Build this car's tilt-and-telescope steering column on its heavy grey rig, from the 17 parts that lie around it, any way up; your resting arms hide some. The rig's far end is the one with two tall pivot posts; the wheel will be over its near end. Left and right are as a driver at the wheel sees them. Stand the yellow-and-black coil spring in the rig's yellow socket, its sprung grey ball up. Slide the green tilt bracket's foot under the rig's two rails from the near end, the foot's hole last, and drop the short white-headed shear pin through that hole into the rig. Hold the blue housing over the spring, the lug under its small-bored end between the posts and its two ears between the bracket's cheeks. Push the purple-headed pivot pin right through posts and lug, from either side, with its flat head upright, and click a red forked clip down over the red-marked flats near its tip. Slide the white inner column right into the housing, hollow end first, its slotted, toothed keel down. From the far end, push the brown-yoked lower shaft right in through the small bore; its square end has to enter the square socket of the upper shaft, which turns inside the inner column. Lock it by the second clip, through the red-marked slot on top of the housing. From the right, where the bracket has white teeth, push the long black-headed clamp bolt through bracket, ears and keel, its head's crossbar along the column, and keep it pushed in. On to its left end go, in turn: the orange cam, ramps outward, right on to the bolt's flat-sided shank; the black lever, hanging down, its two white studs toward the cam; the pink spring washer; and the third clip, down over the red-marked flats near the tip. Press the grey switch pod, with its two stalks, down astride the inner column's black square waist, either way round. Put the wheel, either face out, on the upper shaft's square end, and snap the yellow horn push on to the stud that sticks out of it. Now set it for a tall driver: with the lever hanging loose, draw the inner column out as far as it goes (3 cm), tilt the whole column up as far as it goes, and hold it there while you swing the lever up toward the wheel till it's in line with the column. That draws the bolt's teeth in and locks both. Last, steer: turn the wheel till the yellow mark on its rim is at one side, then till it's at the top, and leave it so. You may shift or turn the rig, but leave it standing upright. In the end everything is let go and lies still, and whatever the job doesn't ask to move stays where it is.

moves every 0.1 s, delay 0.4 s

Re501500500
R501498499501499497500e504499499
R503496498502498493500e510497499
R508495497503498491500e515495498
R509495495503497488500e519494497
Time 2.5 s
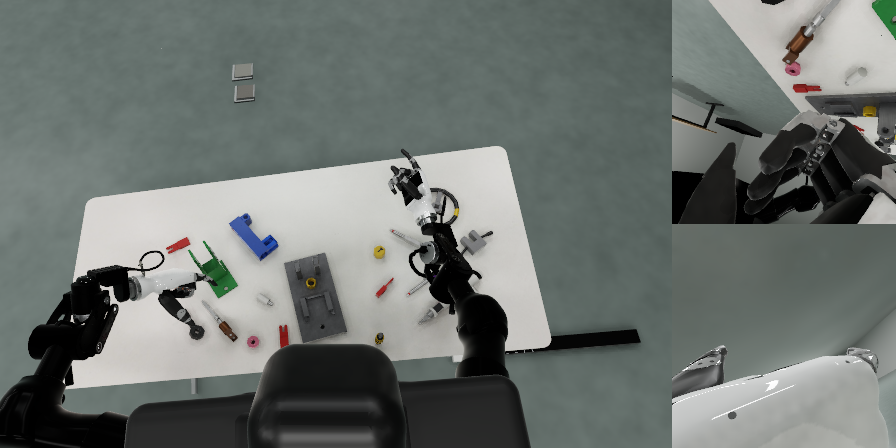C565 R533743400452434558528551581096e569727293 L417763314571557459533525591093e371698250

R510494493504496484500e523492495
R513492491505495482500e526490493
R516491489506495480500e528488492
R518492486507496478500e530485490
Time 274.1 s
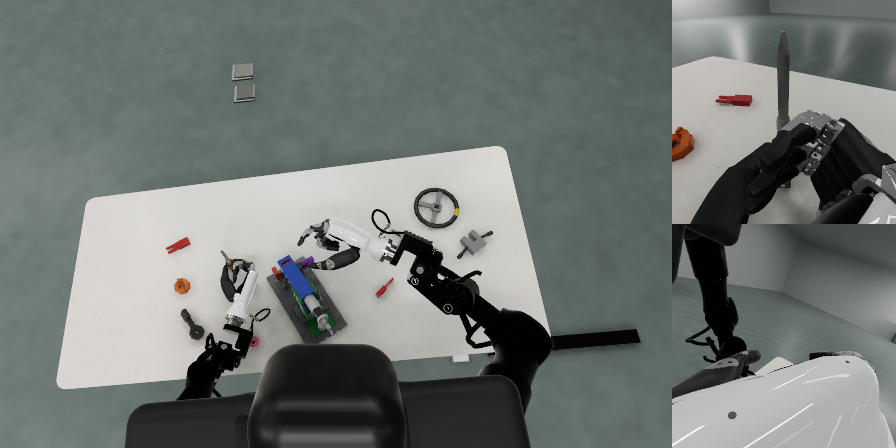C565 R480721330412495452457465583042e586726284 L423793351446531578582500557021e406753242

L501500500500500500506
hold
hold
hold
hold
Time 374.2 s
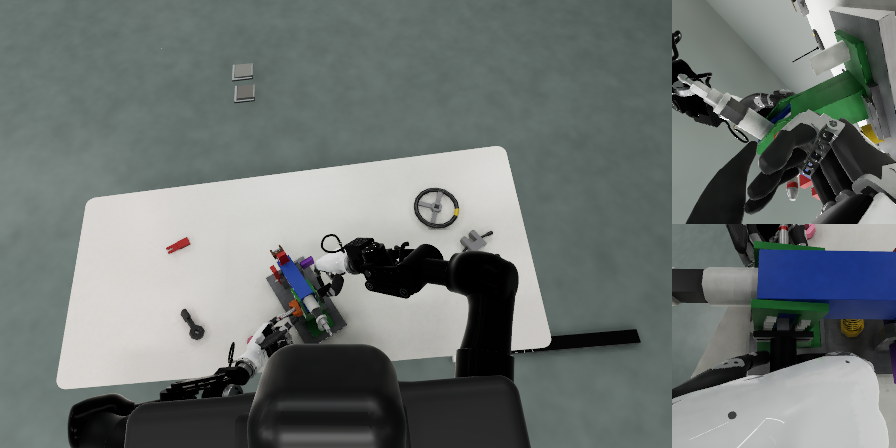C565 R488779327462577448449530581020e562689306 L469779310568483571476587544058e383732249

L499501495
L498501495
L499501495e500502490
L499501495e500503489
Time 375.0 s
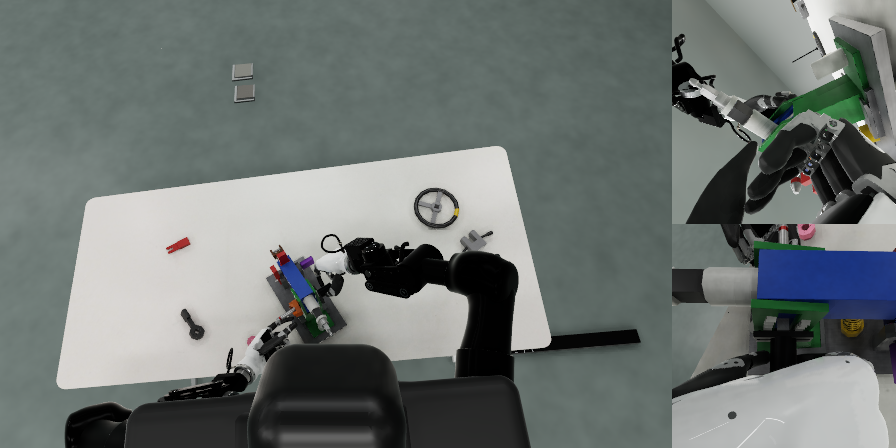C565 R488779327462577448449530581020e562689306 L468779307568483571476587543058e382733245

L499500497
hold
hold
hold
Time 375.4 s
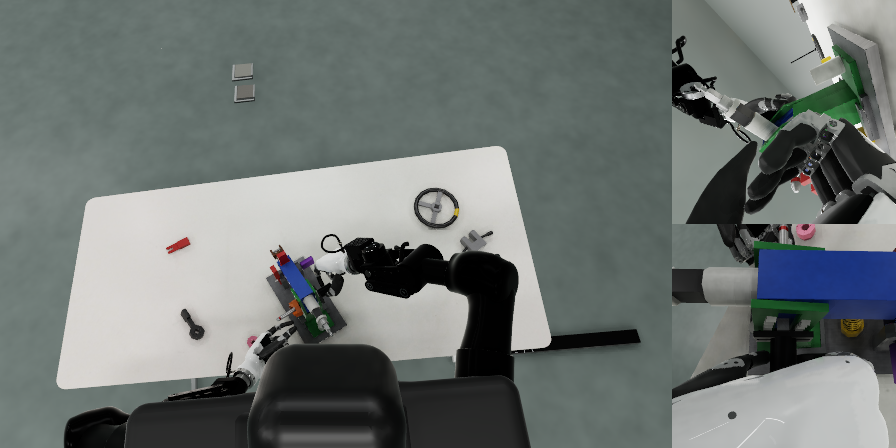C565 R488779327462577448449530581020e562689306 L468780305568484572476587543058e382733243

L501500499501501500500e500500500
L503499497502504502500e499497504
L506498496503508504500e497493510
L507495495505511507500e495488516
L507494494506514509500e493484519
L504494494507517511500e492479521
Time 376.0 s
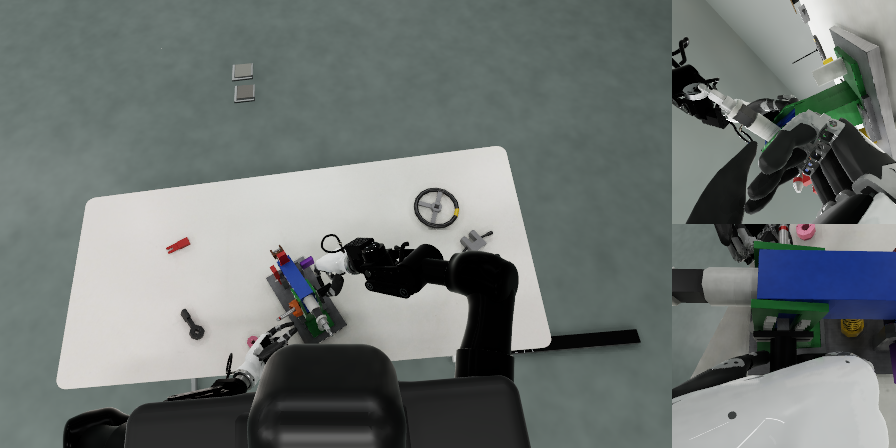C565 R488779327462577448449530581020e562689306 L469780303570484570476586544057e381732244

L499496492508518514500e492474522
L494498493509518516500e492470522
L487499495510518517500e493466520
L480500497510518519500e493463517
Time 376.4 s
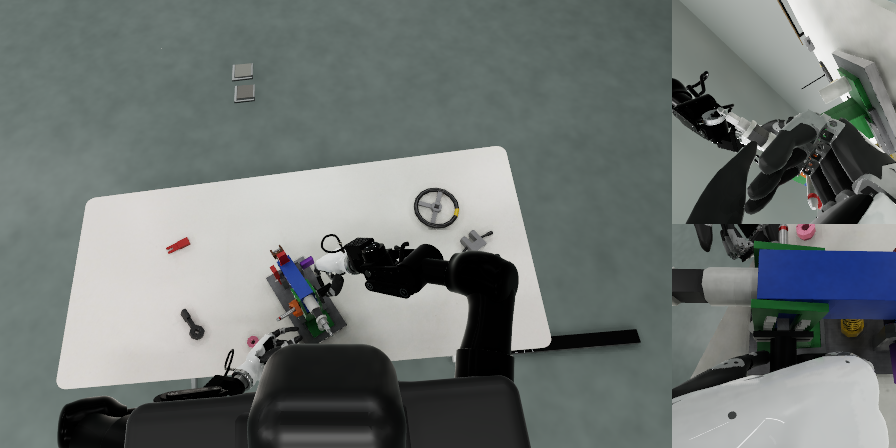C565 R488779327462577448449530581020e562689306 L472779299584489553476580555057e379726250

L473500500510516521500e494460513
L468499504510514521500e495460509
L463498508511511521500e496460504
L460496510511509521500e497462499
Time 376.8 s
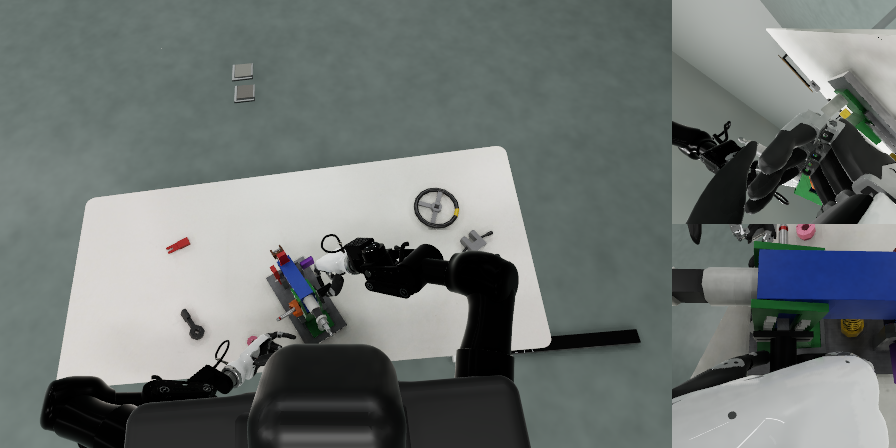C565 R488779327462577448449530581020e562689306 L468781293596507527475568570057e376713257

L460493513510507520500e497463495
L460490515510505519500e498466491
L462487515510503517500e498470488
L465486515509502515500e499474486
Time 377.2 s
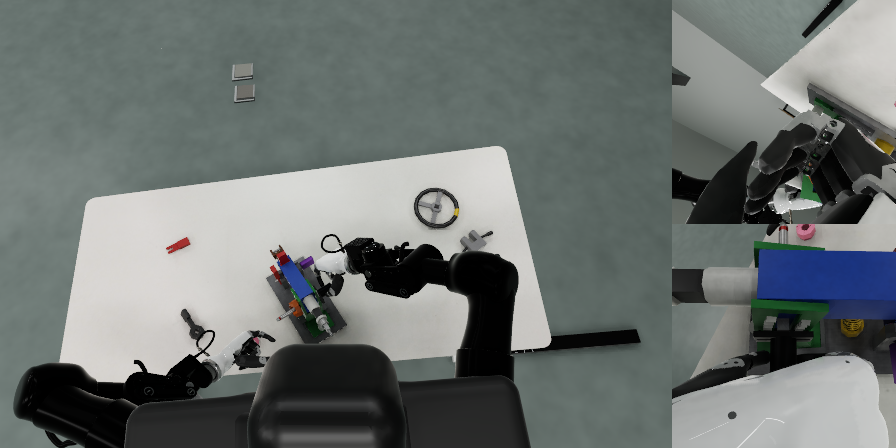C565 R488779327462577448449530581020e562689306 L453782292593535511471550582057e375698260

L470486515509501513500e499479485
L475486514508500510500e499484485
L479488511507499508500e499487487
L484489510506500507500e500491489
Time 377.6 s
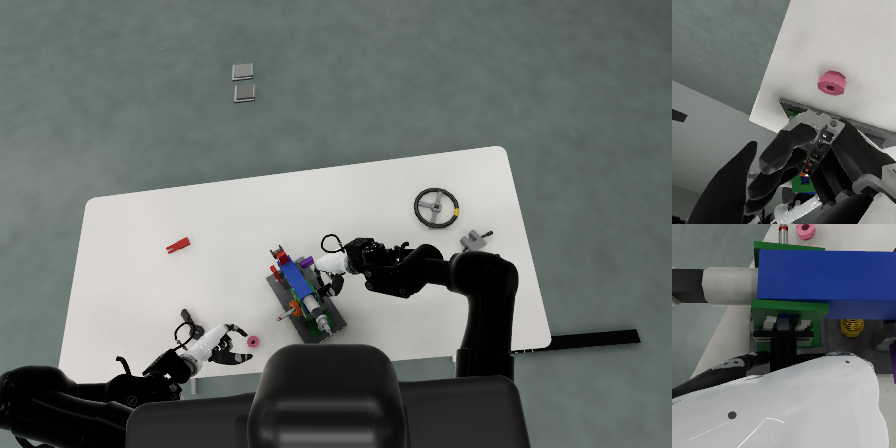C565 R488779327462577448449530581020e562689306 L437780295582556511466533588057e374687256

L489491508504500505500e500493491
L494494505503499502500e500496495
L498497503e500499498
hold
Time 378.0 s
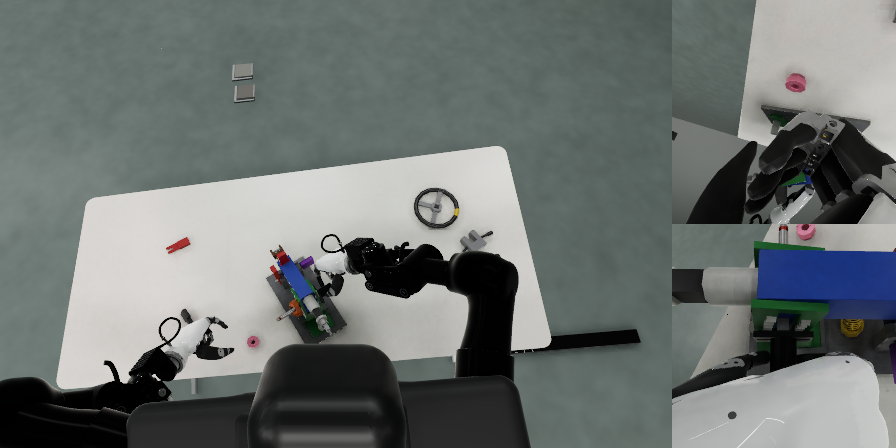C565 R488779327462577448449530581020e562689306 L429776298574565516463520590057e373681251

hold
hold
hold
L499503499499502502500e501499503
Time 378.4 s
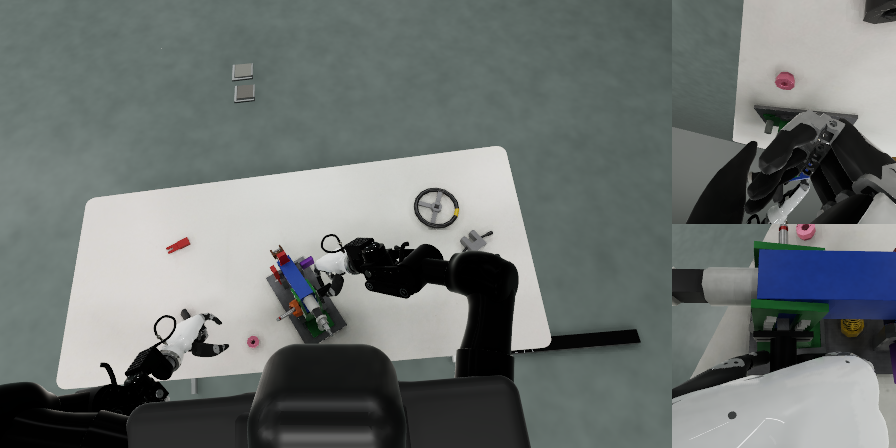C565 R488779327462577448449530581020e562689306 L427774299573566518461518591057e373680250

L498511497496507505500e504497512
L494521496492513510500e509495525
L489527496489518514500e515492537
L482529498488522519500e522490544
L474527503488525522500e529489548
L465522509488525525500e536488548
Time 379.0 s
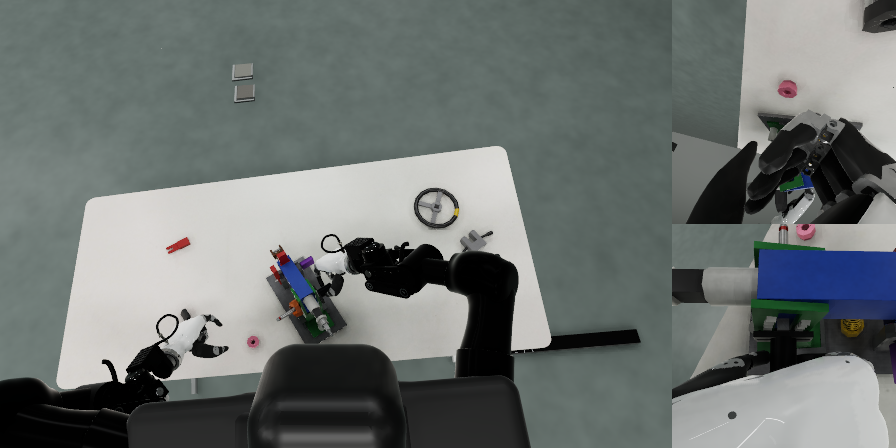C565 R488779327462577448449530581020e562689306 L426779298569572507469521593057e376679255

L461512518489524527500e541487545
L462502526491522527500e544488539
L464495531494519526500e544489532
L470489531496516522500e540491525
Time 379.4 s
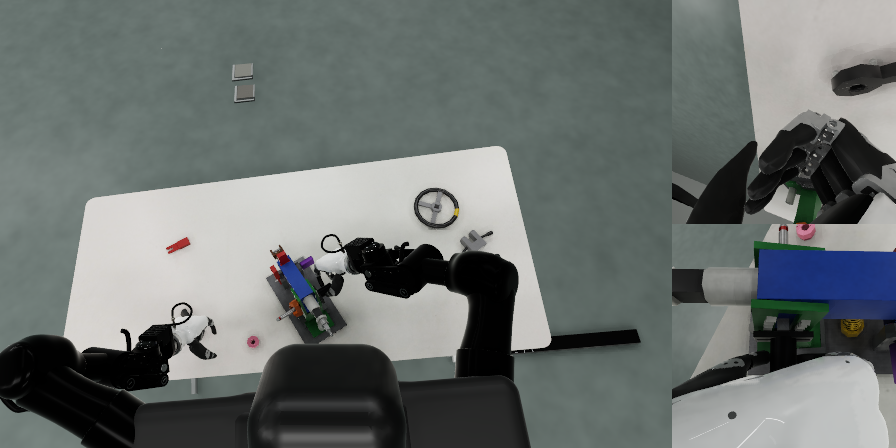C565 R488779327462577448449530581020e562689306 L414791297541587474490533594057e386675271

L479488527498512517500e532493517
L490491520499507511500e521496510
L496496509500503505500e509498504
L500498503
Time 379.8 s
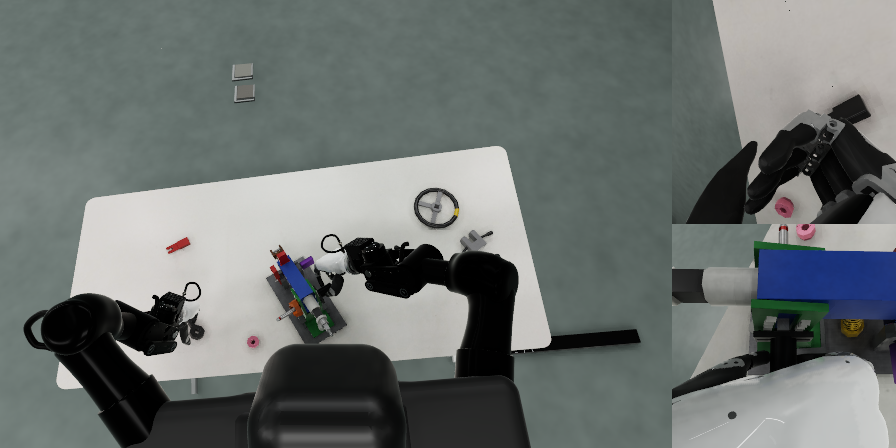C565 R488779327462577448449530581020e562689306 L399790307499591458501542591057e401671284

hold
hold
hold
hold
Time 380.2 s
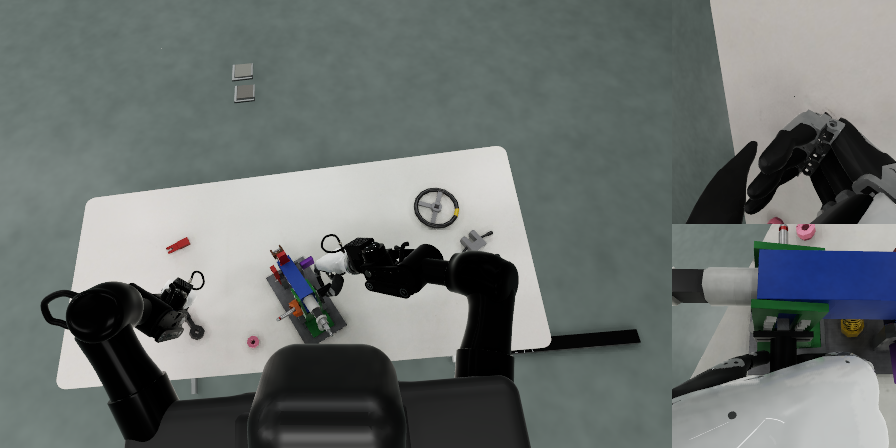C565 R488779327462577448449530581020e562689306 L396788311488590458503542591057e407670287

L504503500
L509507498
L512510495
L511510495
L511510495498500499500
L509511494
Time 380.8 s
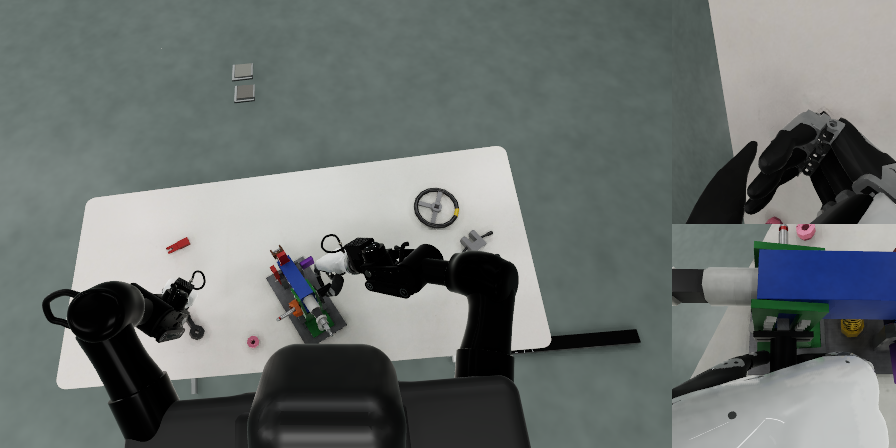C565 R488779327462577448449530581020e562689306 L398789312488590459503542591057e408671288

L507512494
L506513493
L504510494
L502509493
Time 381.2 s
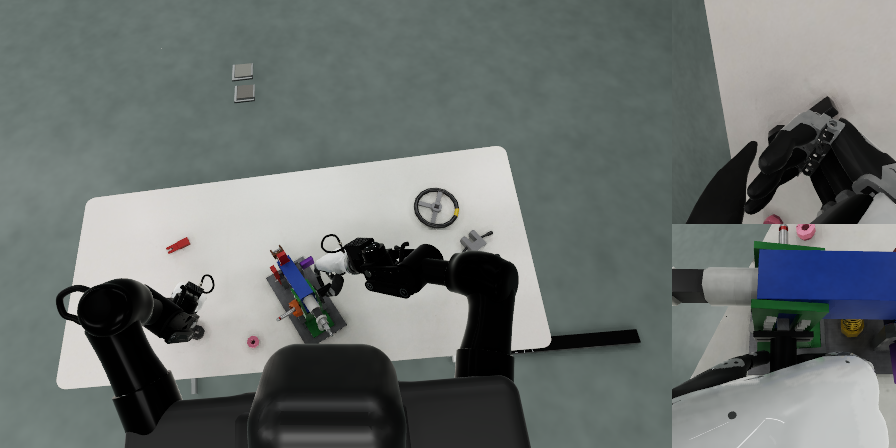C565 R488779327462577448449530581020e562689306 L402793310488590458503543590057e410674290

L500510493
L500509494500500500485
L500507497500500500485e507506505
L500505499499500500460e508504504
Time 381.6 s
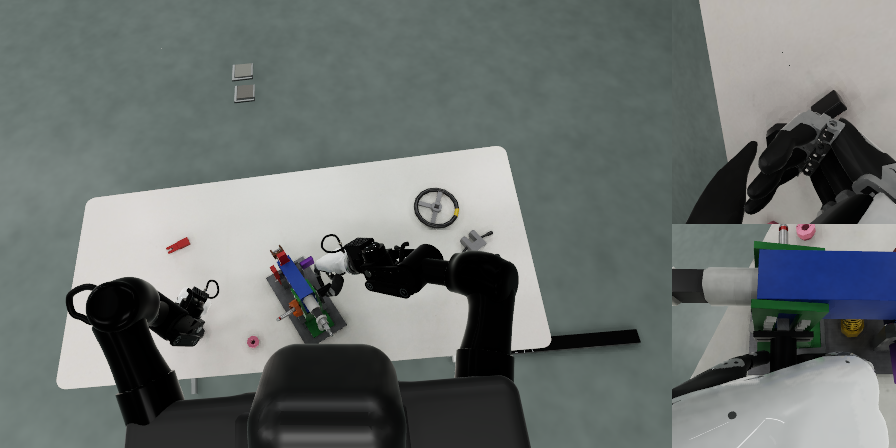C565 R488779327462577448449530581020e562689306 L403797308488590458503543590057e410677292

L502504500499500500461
L502502499500500500469
L502502499500500499469
L502487499499500499469
